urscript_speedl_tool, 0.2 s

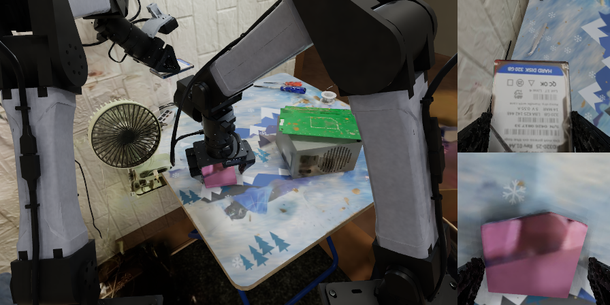R -35 447 455, -3 98 17, 96 -2 26, 93. L -169 283 694, 47 74 49, 71 0 -70, 67. Camera 461, -2 64 76, 100 4 0

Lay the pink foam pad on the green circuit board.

speedl(in_tool([-0.006, 0.006, 0.004, -0.03, -0.03, 0.00]), a=5) # right
rq_move(10) # right
speedl(in_tool([0.000, 0.000, 0.000, 0.00, 0.00, 0.00]), a=5) # left
rq_move(103) # left
